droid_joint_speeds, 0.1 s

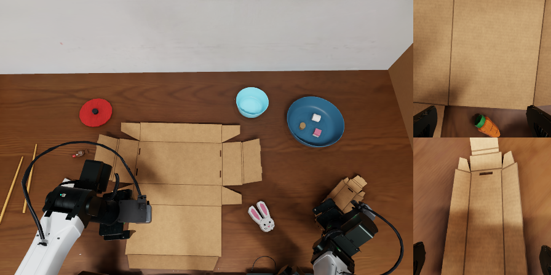R joints -48 63 13 6 -7 8, 197 -445 51, 56 -46 -69, -74 -64 -18, 91. L joints -10 71 52 -68 21 78, 185 163 126, 0 -34 -94, -100 -3 1, 71. Camera 78 -32 896, 41 -2 -91, -2 -100 1

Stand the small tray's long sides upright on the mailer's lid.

[-0.02, 0.27, -0.10, 0.37, -0.01, -0.01, 0.00, 0.00, 0.00, 0.00, 0.00, 0.00, 0.00, 0.22]
